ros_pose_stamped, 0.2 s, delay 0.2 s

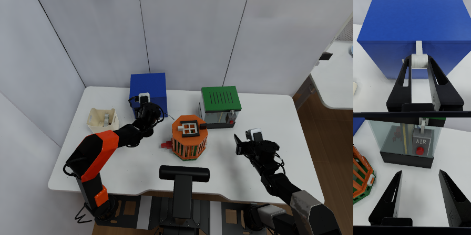R 287 -243 161, 90 26 -35, 28 -96 1, 49. L 417 168 170, 92 12 -37, 14 -99 1, 20. Camera -150 5 933, 55 3 -84, 6 -100 0
right_pose: {position: {x: 0.2874, y: -0.2429, z: 0.1607}, orientation: {x: -0.812, y: -0.119, z: -0.566, w: 0.077}}
right_gripper: {position: 0.0493}
left_pose: {position: {x: 0.4171, y: 0.1675, z: 0.1698}, orientation: {x: -0.825, y: -0.060, z: -0.561, w: 0.034}}
left_gripper: {position: 0.0199}

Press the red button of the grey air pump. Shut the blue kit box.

right_pose: {position: {x: 0.2873, y: -0.2429, z: 0.1610}, orientation: {x: -0.811, y: -0.119, z: -0.567, w: 0.078}}
right_gripper: {position: 0.0505}
left_pose: {position: {x: 0.4185, y: 0.1652, z: 0.1666}, orientation: {x: -0.826, y: -0.059, z: -0.559, w: 0.034}}
left_gripper: {position: 0.0460}
